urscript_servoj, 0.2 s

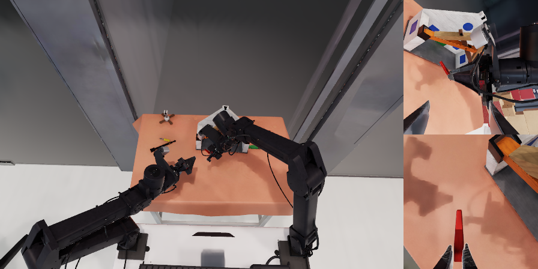R joints 40 110 87 -45 -12 -10, 325 1 125, 10 36 -93, 78 -61 -16, 8. L joints -44 47 19 12 -7 -60, 240 94 207, 74 -60 -31, -9 -55 83, 59. Camera -172 36 991, 57 2 -82, 3 -100 0
servoj([0.6912, 1.9270, 1.5137, -0.7927, -0.2106, -0.1758]) # right
rq_move(229) # right
servoj([-0.7735, 0.8124, 0.3324, 0.2111, -0.1176, -1.0550]) # left
rq_move(72) # left

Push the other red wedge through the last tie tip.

servoj([0.6623, 1.8685, 1.4935, -0.8020, -0.2298, -0.0684]) # right
rq_move(255) # right
servoj([-0.8107, 1.0481, 0.3082, 0.4756, -0.1761, -1.0714]) # left
rq_move(70) # left
